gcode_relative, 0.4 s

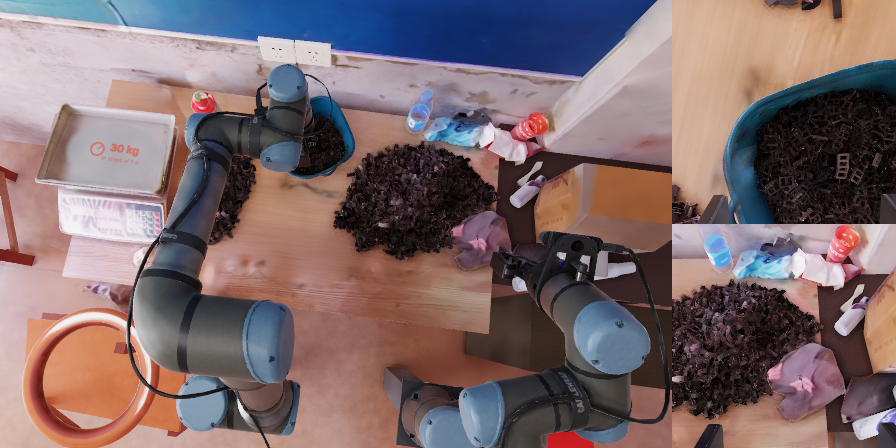R 372 -329 425, 49 -1 -87, -1 -100 0, 87. L 634 145 163, 0 0 -100, 96 28 0, 87. Camera 210 3 1254, 21 3 -98, 13 -99 0

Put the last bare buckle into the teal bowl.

M2
